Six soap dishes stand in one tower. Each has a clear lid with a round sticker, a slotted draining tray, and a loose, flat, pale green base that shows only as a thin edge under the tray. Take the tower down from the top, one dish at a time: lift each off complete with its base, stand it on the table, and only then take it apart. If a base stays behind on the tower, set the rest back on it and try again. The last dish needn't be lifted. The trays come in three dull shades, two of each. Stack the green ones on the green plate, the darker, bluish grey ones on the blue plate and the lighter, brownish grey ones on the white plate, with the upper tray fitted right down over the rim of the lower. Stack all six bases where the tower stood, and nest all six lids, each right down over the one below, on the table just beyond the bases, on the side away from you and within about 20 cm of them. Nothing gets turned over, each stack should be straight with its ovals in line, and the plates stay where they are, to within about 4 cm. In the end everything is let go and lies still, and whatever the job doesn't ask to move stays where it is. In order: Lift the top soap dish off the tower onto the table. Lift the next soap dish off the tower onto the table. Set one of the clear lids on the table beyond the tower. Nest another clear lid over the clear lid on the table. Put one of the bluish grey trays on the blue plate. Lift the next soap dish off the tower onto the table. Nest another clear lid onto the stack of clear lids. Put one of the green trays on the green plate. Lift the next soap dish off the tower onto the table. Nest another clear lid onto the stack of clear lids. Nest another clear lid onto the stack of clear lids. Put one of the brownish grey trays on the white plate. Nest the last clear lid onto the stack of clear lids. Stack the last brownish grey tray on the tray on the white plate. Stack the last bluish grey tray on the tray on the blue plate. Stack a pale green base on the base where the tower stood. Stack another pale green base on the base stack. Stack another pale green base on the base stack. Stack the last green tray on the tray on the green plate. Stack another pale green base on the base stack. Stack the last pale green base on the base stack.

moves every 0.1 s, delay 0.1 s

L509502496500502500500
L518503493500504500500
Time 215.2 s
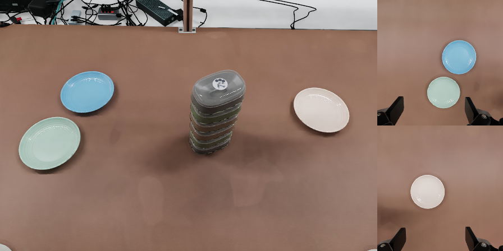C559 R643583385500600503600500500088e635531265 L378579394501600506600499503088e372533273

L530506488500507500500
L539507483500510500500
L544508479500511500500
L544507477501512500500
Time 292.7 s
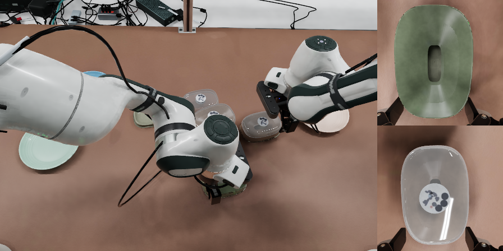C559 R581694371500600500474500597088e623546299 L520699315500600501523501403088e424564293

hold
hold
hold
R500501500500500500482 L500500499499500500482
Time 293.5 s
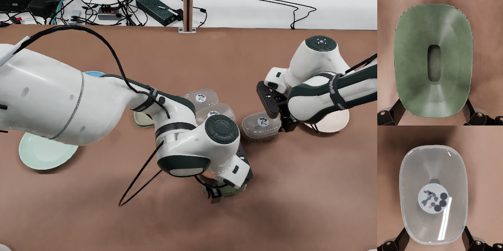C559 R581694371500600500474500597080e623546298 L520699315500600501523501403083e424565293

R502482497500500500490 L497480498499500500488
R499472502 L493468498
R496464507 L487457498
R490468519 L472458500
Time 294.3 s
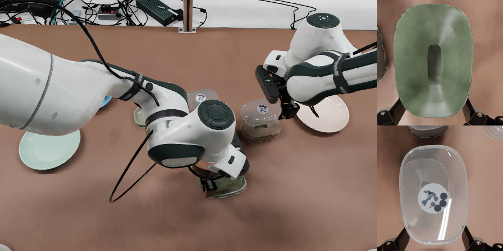C559 R578681377500600501474499597080e623543295 L513688317499600500524501403083e417556291

R469508546 L437488495
R466512546 L438489496
R466513547 L439488496
R464514544 L439488498
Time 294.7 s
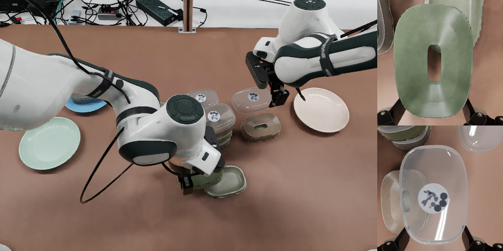C559 R569678387499600499473500596080e621548301 L498687317498600499524500403083e409549289

R463513541501503498490 L440488500
R461514535502504497490 L440488502
R459514530502504497490 L440488503
R458515524502503496490 L441489505502501498490
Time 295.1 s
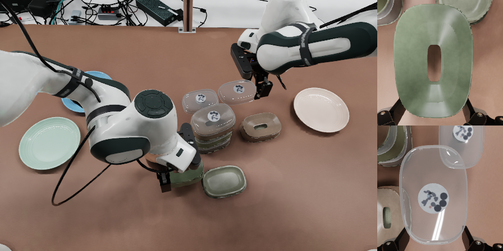C559 R558679395496600498473501596080e617555308 L483686319498600498524499403083e401543285

R459515521502503496490 L441489506502500498490
R459517518503503495490 L442490507502500498490
R460517517503504495490 L442490507502500498490
R461519516503504495490 L442491508503501498490
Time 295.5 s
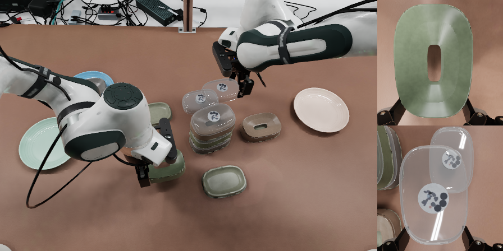C559 R543680396496600497473502596080e611562311 L469685322498600498524498403082e395539281

R461520515503504495490 L442491509503501498490
R466523516504504495490 L442492509503501498490
R470527517504503496490 L442492510503500498490
R483531517504503496490 L442492511504500498490
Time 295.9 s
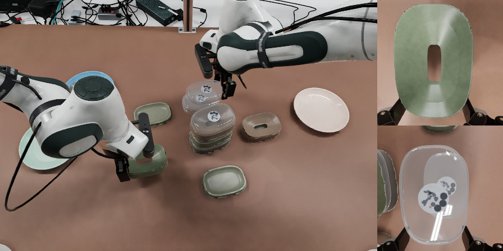C559 R530682395496600497473502596080e604568313 L455684325498600497523497403082e390536276

R494533517504503496490 L442492511504500498490
R504532516504504495490 L442493511504500498490
R507529516504504495490 L442493511504500498490
R506522516504504496490 L442494511504500499490
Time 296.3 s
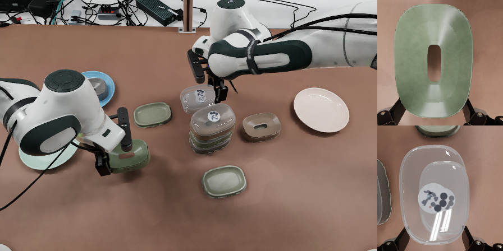C559 R526688395497600496473503596080e601573315 L441684329499600497524497403082e386534272

R504516516505503496490 L442494511504500499490
R503513516505503497490 L443494511504500499490
R503512515505503497490 L444494510504500499490
R503512515505503497490 L444495510504500499490
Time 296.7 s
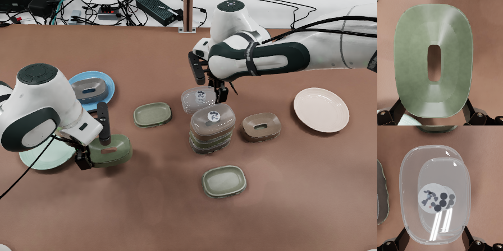C559 R527690395497600495474504596080e601575316 L427684333499600497523497403082e383532269

R503512515505503497490 L444495509504500498490
R501516514505503497490 L444496509504500498490
R499518511503502498490 L444496509504500498490
R498516506 L445496508504500499490
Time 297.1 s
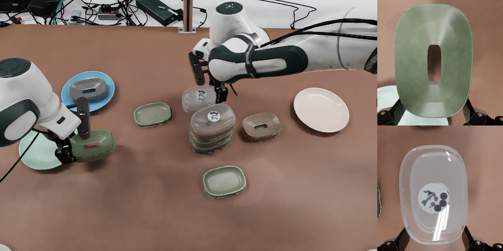C559 R528692398499600499476501597080e600576316 L413685338499600497523497403082e380532268

R499513504 L446496508504500499490
R500507504 L447496507504500499490
R500503503 L447496507504500500490
R501503502 L446497507504501500490
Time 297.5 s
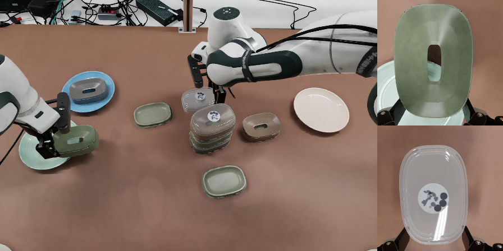C559 R527695399500600499476501597080e599579317 L399685342500600497524497403082e377532269

R501503502 L446498507504501500490
R501503502 L446501507504501500490
R501503501 L450503506504501501490
R501503501 L462504504503502501490
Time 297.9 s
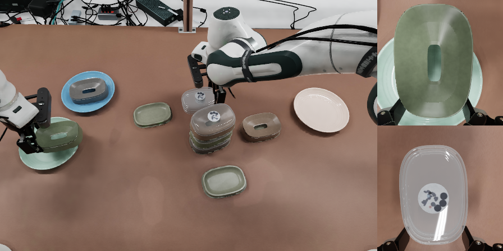C559 R527695399500600499476501597080e599579317 L384685346501600498525498403082e374532270

R501503501 L473512501503502500490
R501503501 L482517500502502500490
R501503501 L486521500
R501503501 L489518499
